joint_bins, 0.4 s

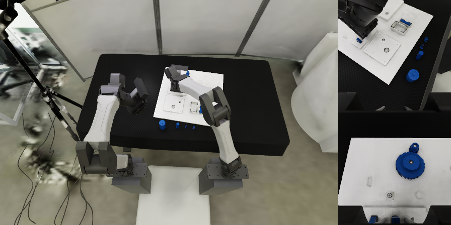R joints 32 131 101 -27 26 34, 477 -7 28, 65 -10 -76, -16 -99 0, 29. L joints 0 75 65 -61 37 59, 259 178 168, 27 -61 -75, -91 -41 0, 30. Camera -175 28 955, 47 2 -88, 2 -100 -1

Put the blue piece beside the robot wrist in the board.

119 77 82 133 113 105 103 128 128 128 128 128 128 103
